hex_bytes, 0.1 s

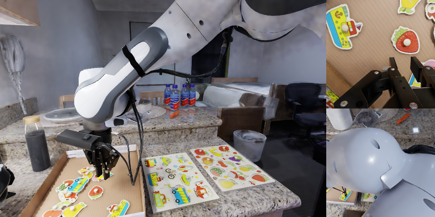R -206 346 466, -2 100 -1, -92 -1 40, 27. Camera 413, 0 25 97, 100 0 0

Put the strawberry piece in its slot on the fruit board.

81981E8068028037EAB1F
